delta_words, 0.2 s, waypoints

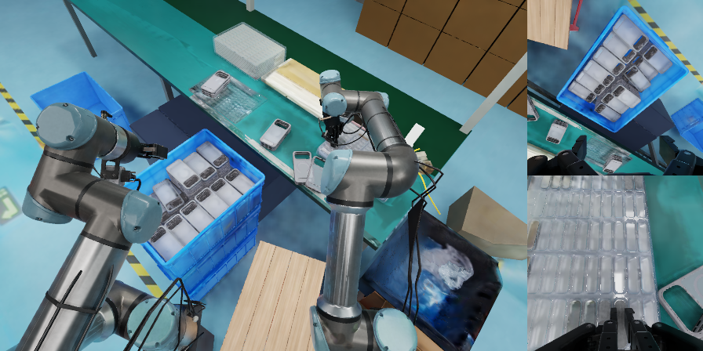R 336 979 814, 24 94 -25, -71 -1 -71, 13. L -293 618 465, 4 88 48, -100 1 6, 88. Camera 1039, 2 84 55, 100 -3 0

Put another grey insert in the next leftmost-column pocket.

R right 1 down 4 tipaway 0 close 1 L right 0 open 1
